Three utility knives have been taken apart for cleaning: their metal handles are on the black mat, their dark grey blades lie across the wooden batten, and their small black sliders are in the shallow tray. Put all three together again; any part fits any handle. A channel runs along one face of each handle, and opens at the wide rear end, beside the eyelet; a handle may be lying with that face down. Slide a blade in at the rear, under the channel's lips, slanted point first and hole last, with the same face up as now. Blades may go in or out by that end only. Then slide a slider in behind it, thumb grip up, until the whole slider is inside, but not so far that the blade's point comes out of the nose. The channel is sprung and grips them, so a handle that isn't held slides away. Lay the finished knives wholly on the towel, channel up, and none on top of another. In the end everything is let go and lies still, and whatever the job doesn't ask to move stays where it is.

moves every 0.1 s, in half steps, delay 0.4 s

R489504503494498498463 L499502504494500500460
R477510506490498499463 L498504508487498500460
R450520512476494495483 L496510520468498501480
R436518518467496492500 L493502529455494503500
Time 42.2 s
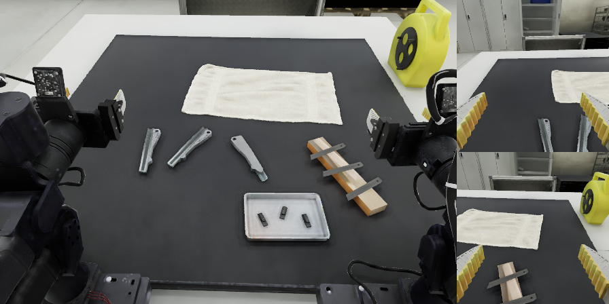C544 R573576354496510599600499505088 L441573361502507600600499498089

R415520526455496488500 L491498537446494504500
R404522533450500487500 L490498541442492505500
R394528539445502487500 L490494539451494504500
R387526543445502489500 L491488535461494505500
R378528542446500492500 L494484527476496503500
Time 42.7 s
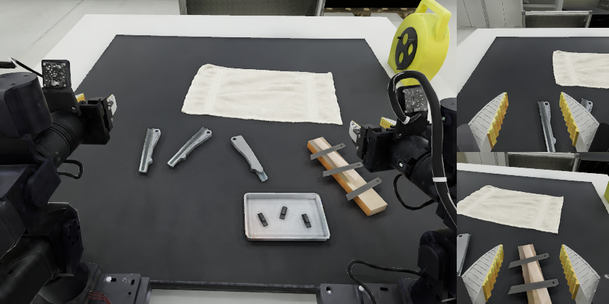C544 R562583355485526595599497516052 L440577363501525597600498499049

R368526543445498496500 L495482522487496502500
R376532537452496500500 L498482514
R381540535457494504500 L501482511
R414554520469496505500 L501482509
R438562512481496507500 L501482509
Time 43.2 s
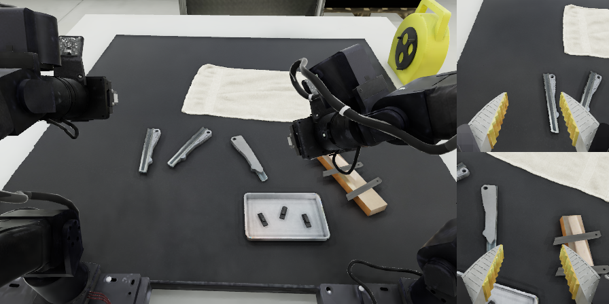C544 R535596363486574566595492530052 L439581369497561579600501504049

R463546505491498508500 L501482509
R474530504496500507500 L501482509
R483514501 L502486507
R487508500 L501492502
R490504499
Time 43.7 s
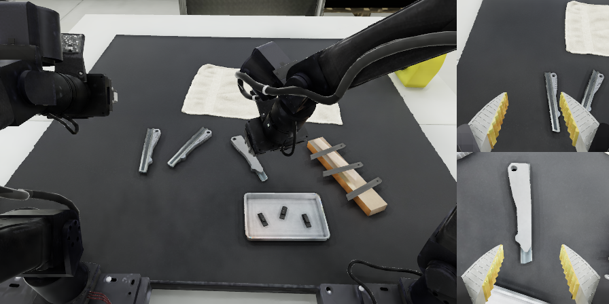C544 R518608368487588545594497535052 L438580370496562578600502504049

R490504499
R490504499
R490504499
R492502500
R496498501
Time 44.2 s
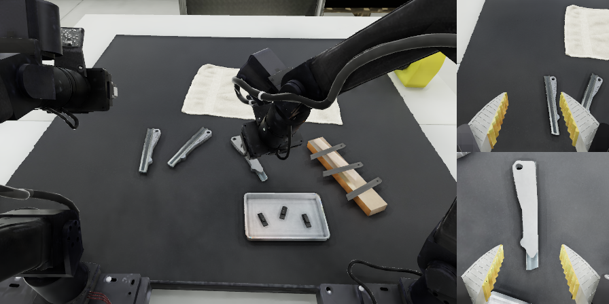C544 R517611369485589544594499535052 L438579371496562579600502504049

R498498501
R498498501
R498498501
hold
hold
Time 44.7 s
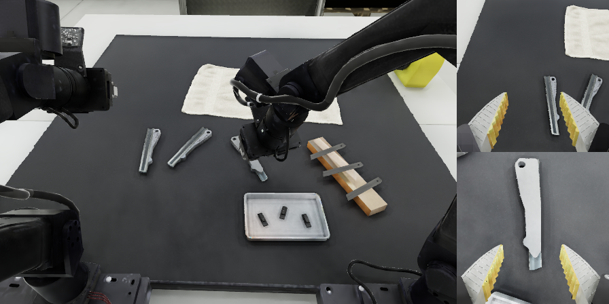C544 R516612368485589543594500534052 L439578371496562579600501504049

R499510504500498500490
R501522504500498500490
R503538503499498498494
R511550499
R517554493495498494500
R520550489495498494500
R518540489495496494500
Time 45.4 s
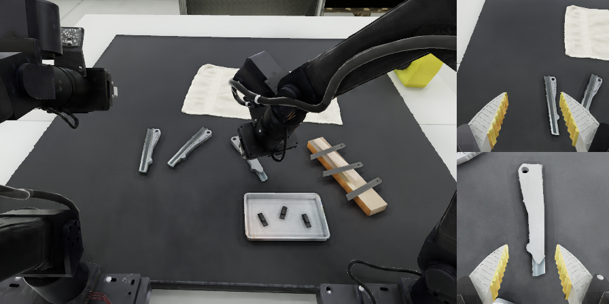C544 R514612369483588545594501534043 L439578371496562579600501504049

R516536488495496494500
R516528488495498494500
R518522489495498494500
R517516491497498495500
R516514490497498495500
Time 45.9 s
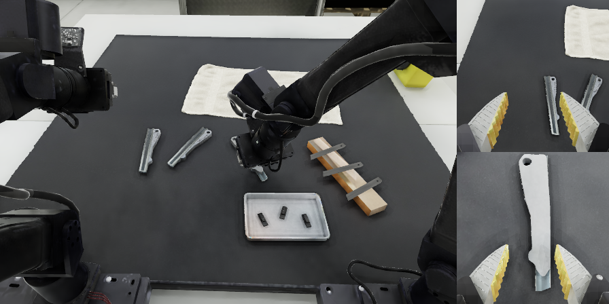C544 R513619370482587545594502535042 L439578371496562579600501504049

R517514491497498495500
R517514491497498495500
R512510493
R509504499
R506502502
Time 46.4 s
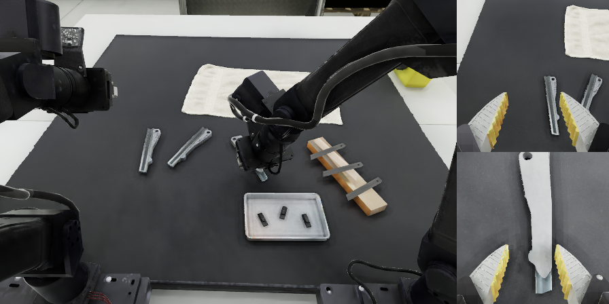C544 R513621370482588544593501536042 L439578371496562579600501504049

R504502501
hold
hold
hold
R500502500500502500460
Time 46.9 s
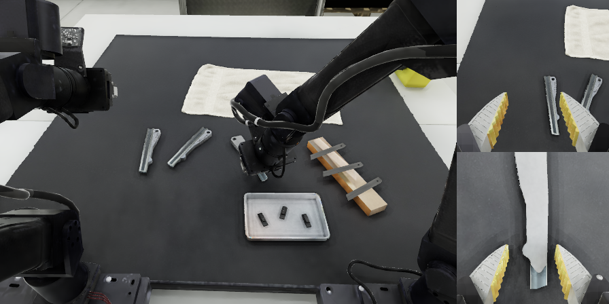C544 R515622369483588543593500537042 L439578371496562579600501504049

R500502500500502500460
R500502500500502500476
R500502500501500498476
R501502498499500498476
hold
R500496500 L504502501499500498500
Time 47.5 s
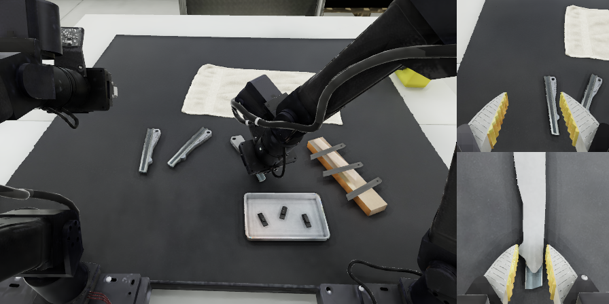C544 R515622369483588544593500537024 L439578371496562579600501504049

R500490500 L508502502499500496500
R499464502499502502490 L527508508495500482500
R499438504 L542512513490500470500
R495414515497510524490 L568520523484498451500
R486396531496518547490 L592522528480498435500
R478394550492528573490 L612524532476496420500
R472402550488532586490 L620526531473494410500
R471412546483532595490 L627524528469494405500
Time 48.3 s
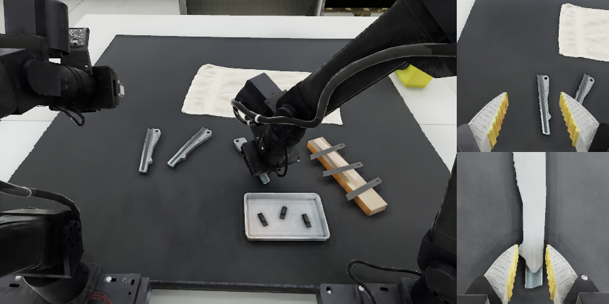C544 R518621367486591539593498536024 L443580372501565576600494504049

R472420531476530597490 L630526525465496402500
R476426518472528598490 L631528521463496401500
R477426514471528600490 L631526517461498400500
R479426514470526599490 L625538509456500405500
R482430511466526598490 L619552501449502407500
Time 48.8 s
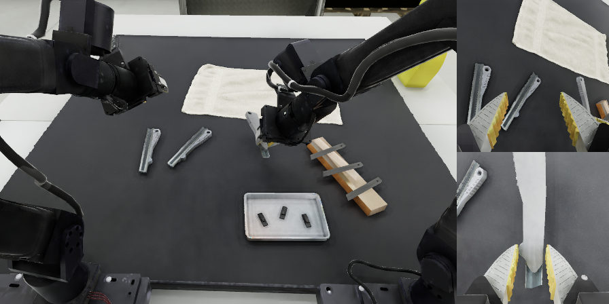C544 R520610377459582540591539513024 L464587380532567567586450509049

R485440508460524597490 L605558492448504417500
R491454503455522593490 L590560486447504427500
R494466500454518582490 L570554484453504442500
R496472499455514572490 L555548485458504452500
R497480497463510553490 L536538486466502467500
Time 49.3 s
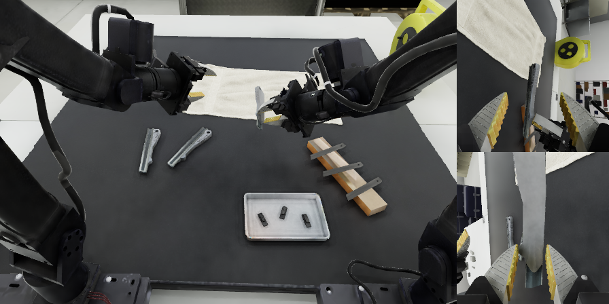C544 R521601385429553547557582493024 L488587390564545562547413514049

R499486498469506539490 L525530487473502477500
R499488498480502523490 L514516488484502485500
R501488498490500514490 L507512490488502490500
R501486498496498507490 L503512490491504495500
R500486500 L503512490494504498500
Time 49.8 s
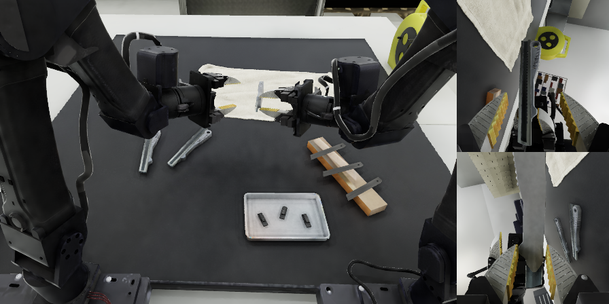C544 R520596387417521552506596471024 L504594391580528553511406533049

R498484499 L503512490496504499500
R498486499 L503512490
R498486499 L503508490
R500486500 L500506492
R499486502 L500506494
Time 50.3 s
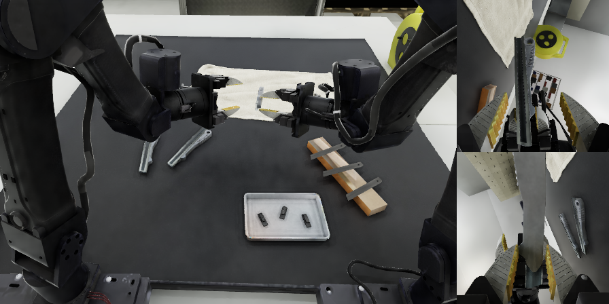C544 R520596387417519552498593463024 L505595391581526553506407537049

R499486502 L500506494
R499488502 L499508496
R499488504 L497508495
R499488504 L497506497
R499488504
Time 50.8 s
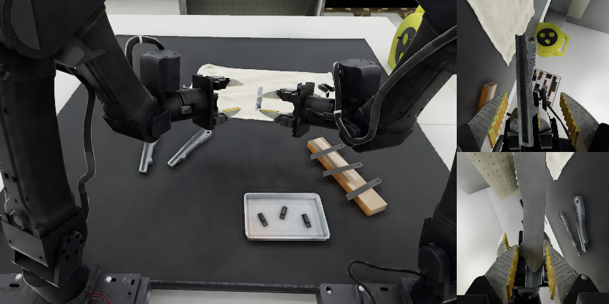C544 R520596387416519551498593463024 L505595391582526551506408538049

R499490504
R499492502
R499496502
R499496502
hold
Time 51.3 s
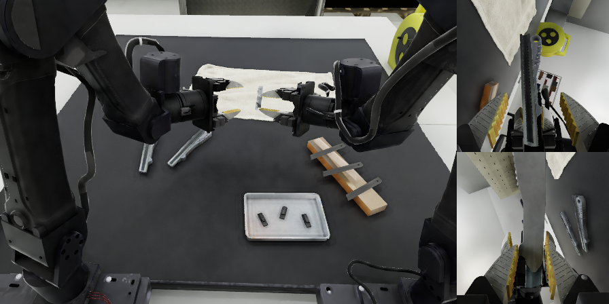C544 R520595387416518551498593463024 L505596390582527551506408538049

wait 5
L508500500498502499490
L516502503497504497490
L532502506494510494494
L548500508492514491500
L553492512494512492500
L551490511496508493500
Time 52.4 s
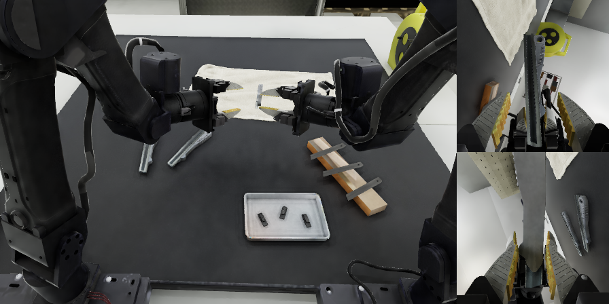C544 R520595387416518551498593464024 L505596390582527551506408539042

L541490510497506495500
L532492512
L521492513
L515492511
L512492510
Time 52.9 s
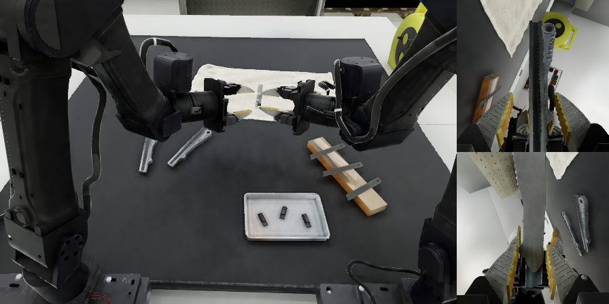C544 R520595387416518551498593464024 L512598390586527544506410543039

L510492509
L509490511
L509490511
L508494509
L503498505
L501500504
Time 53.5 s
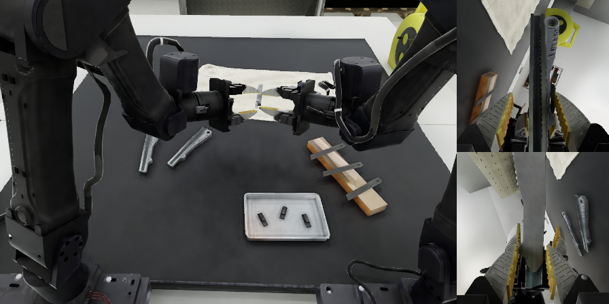C544 R520594387416518551498593464024 L515598390586527543506410544039

L499498504
L499498504
hold
hold
L499500502500498500462
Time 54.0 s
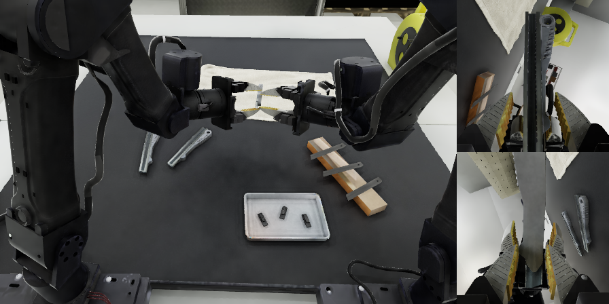C544 R520594387416518551498593464024 L516597391587526542506410543039

L500500500500498500462
L500498500501500498479
L500498500501500498479
L501500498501500498479
hold
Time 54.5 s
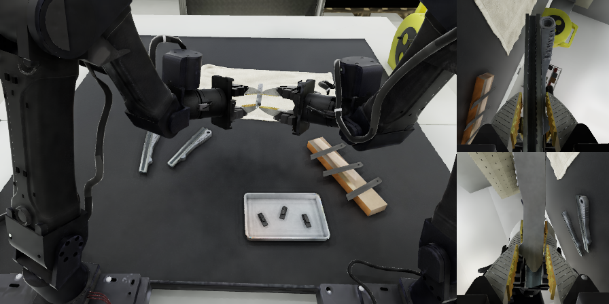C544 R520594387416517551498593464024 L516597391586526543506410543022

hold
hold
hold
R500502500498500499516
R500502500498500499516
R500502500498500499514
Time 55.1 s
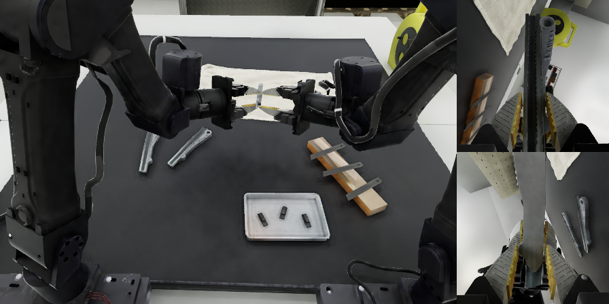C544 R520594387416517552498594465024 L516597392586526543505410543022

R501508498
R501508498
R501508498
R501506496
R503504497
R519502487
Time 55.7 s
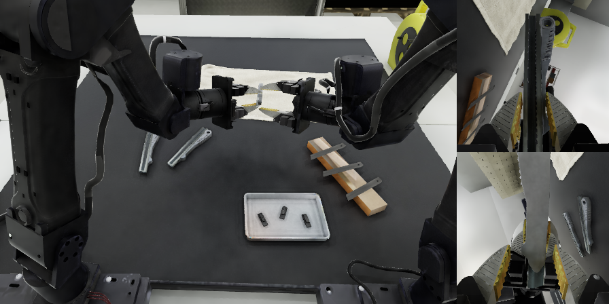C544 R520594387416517552498594466039 L516597392586525544504410544022

R537498476
R563502465492500493500
R576510456483498486500
R581522468470496468500 L499498502501502502490
R579530480460494452500 L498500501503502503490
R580520506465490443500 L494502498512510508490
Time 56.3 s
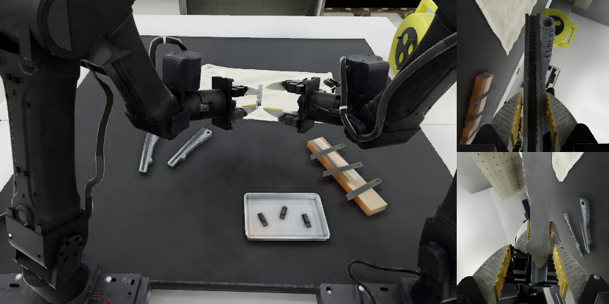C544 R522593387417517552498594465039 L516597391586526543504410544022

R585516528475488438500 L491502495523518513490
R592534534471488430500 L485510489539534524490
R598560530460490427500 L476516489552546535490
R601572525453492427500 L475514486564556538490
R604572523453494429500 L481500488576564538490
